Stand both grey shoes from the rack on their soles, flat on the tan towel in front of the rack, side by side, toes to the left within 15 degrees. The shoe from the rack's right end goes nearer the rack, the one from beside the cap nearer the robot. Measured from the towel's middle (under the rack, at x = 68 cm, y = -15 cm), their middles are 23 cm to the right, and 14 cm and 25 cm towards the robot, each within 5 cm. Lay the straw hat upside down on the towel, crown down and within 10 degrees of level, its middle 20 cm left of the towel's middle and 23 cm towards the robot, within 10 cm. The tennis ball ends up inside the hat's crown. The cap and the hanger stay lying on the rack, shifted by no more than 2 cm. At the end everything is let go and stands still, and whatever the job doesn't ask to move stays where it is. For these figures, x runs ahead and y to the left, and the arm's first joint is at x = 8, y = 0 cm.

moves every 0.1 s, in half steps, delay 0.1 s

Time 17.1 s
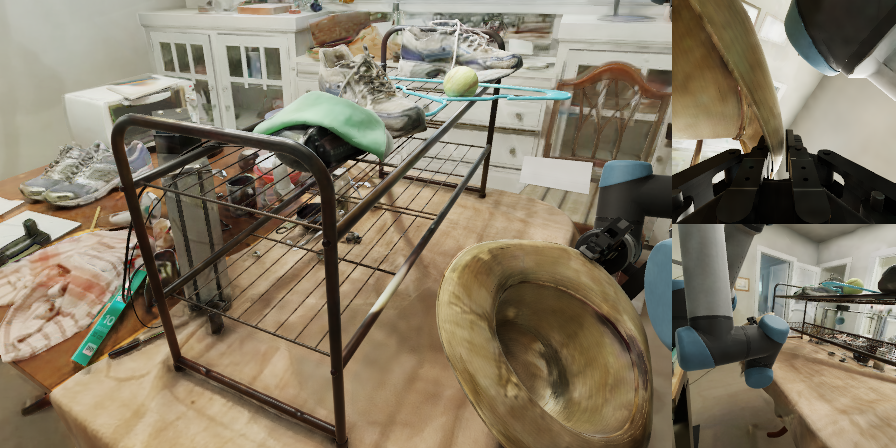C530 R581595380437460434549413506009

R478522513472510469491
R477522514472512469491
R477520514472514469491
R476518516473514472491
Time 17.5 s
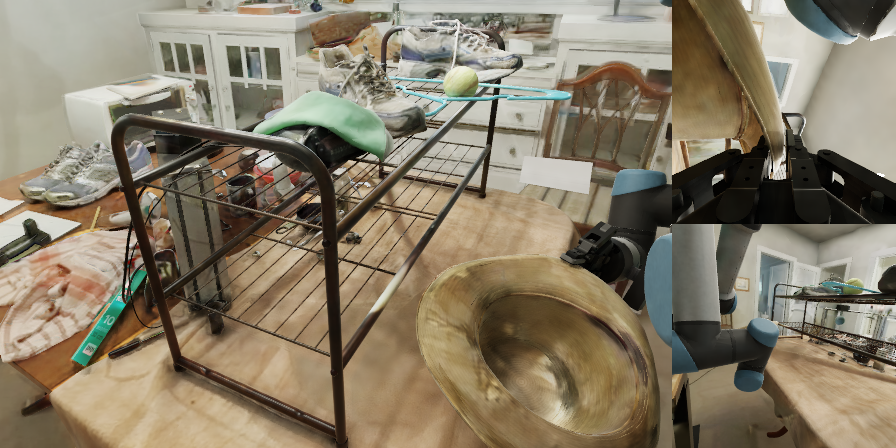C530 R578599383425463445532407519009

R477516519473516472491
R477516519475516476491
R486510512483514482491
R488508509489508491491
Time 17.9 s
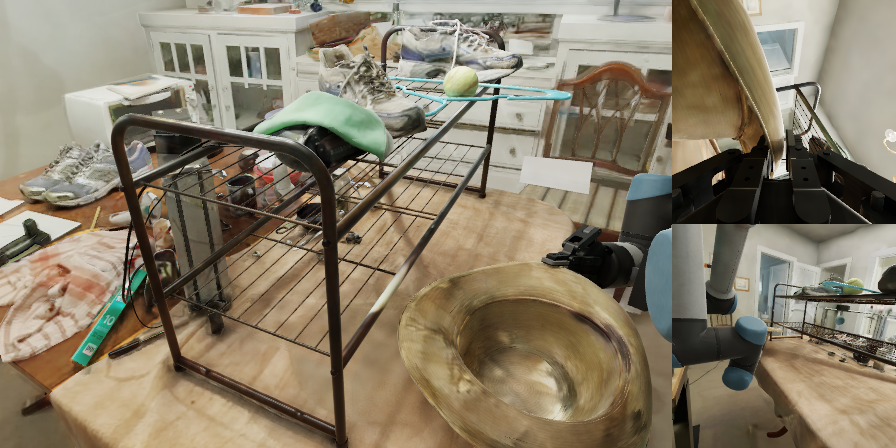C530 R573602386415468458519407531009

R488506509494506494491
R484506511496504495491
R485506510
R484506507
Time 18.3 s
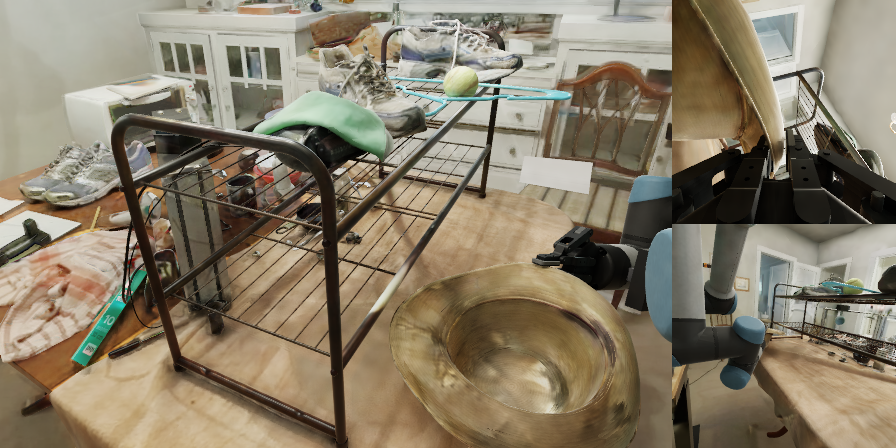C530 R571603388413470462517408534009

R486506508
R487506506
R490506505
R488506504
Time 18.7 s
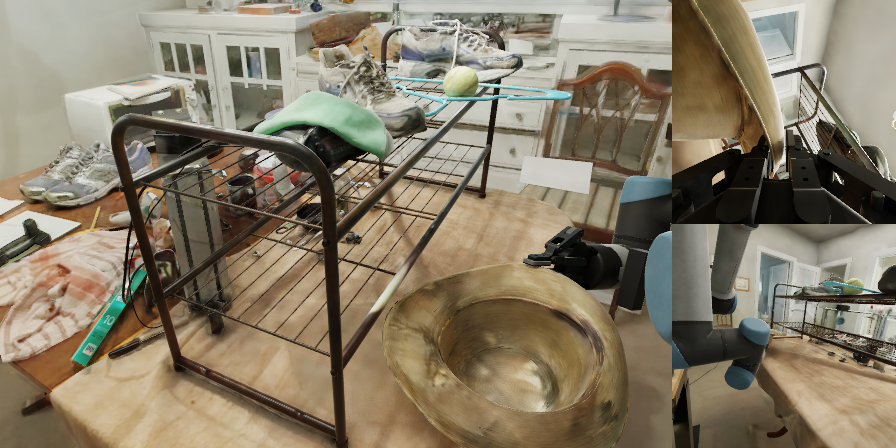C530 R569604389412470462516408534009

R490504505
R490504505
R492504505
R492504502
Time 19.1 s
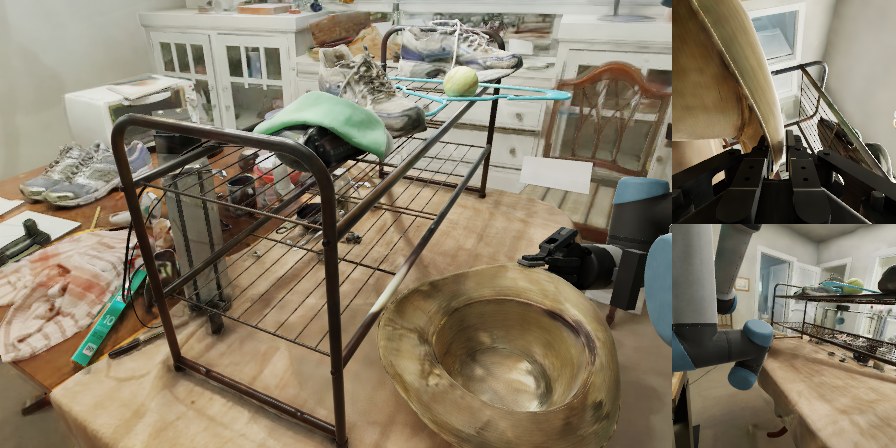C530 R567605390412470462516408534009

R495502501
R495502501
R493502503
R493504503
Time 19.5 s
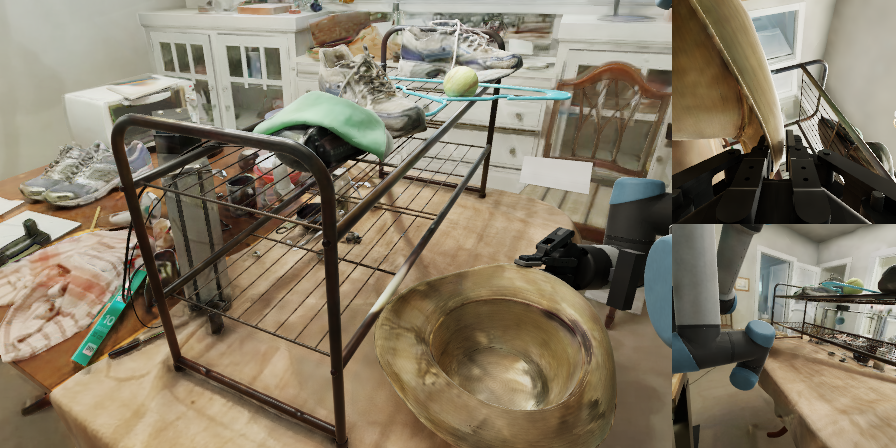C530 R566605391412470462516408535009

R493504503
R496504502
R495504501
R493504503
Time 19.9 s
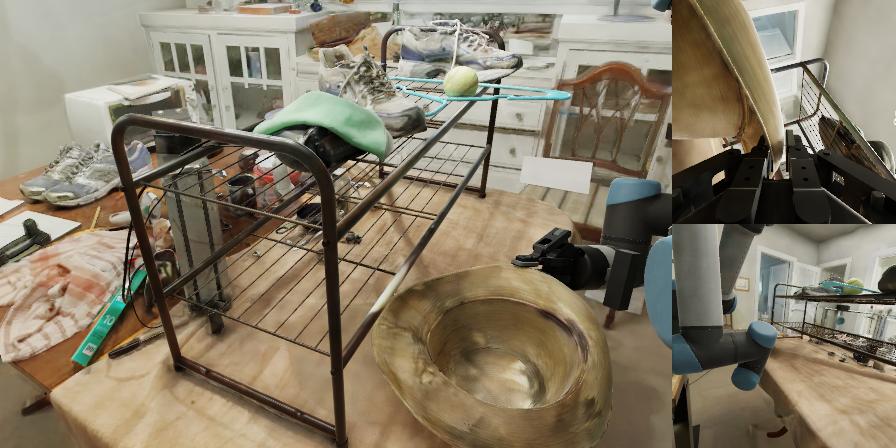C530 R565606391412470462516408535009

R493504503
R495504504
R496504502
R493504503
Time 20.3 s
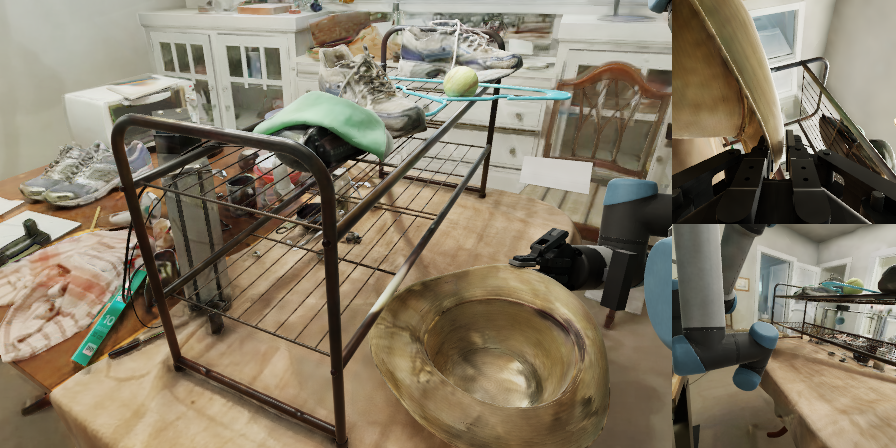C530 R565606392413470462516408535009

R495502501
R496502502
hold
hold
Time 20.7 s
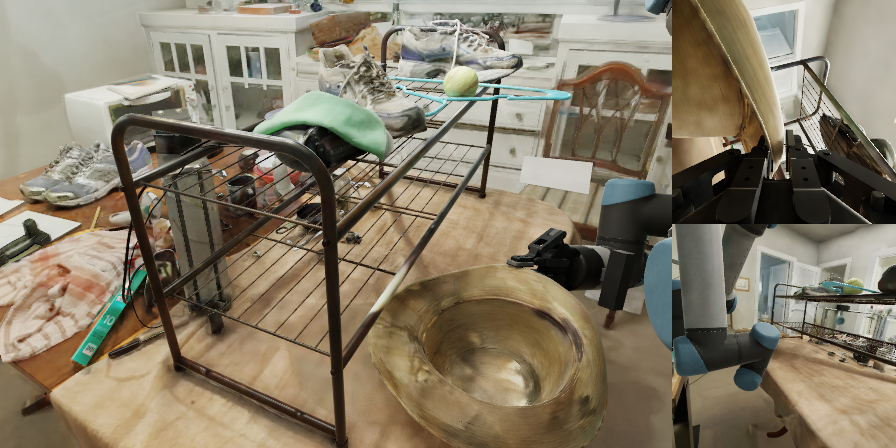C530 R564606392413470462516408535009

hold
R500502500500500500540
R500502500500500500540
R506504501500500500540
R510506503500500500540
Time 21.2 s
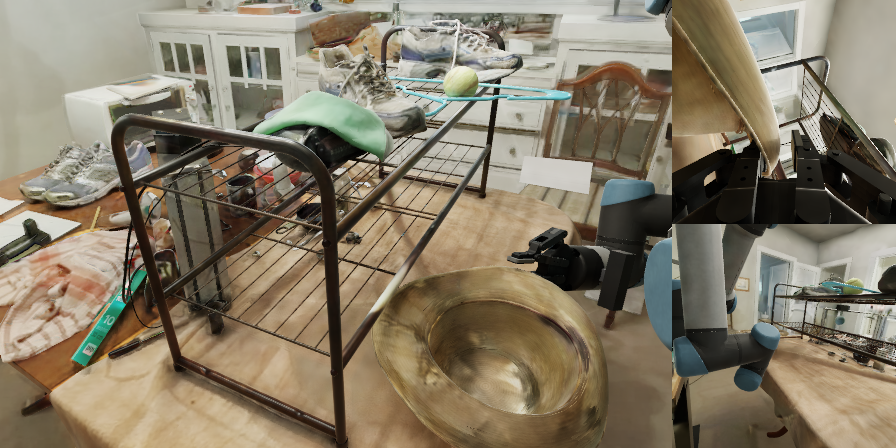C530 R564607392412470462517408535026

R513508506500500500540
R511506505500500500540
R511506505498500499530
R510504503498500499519
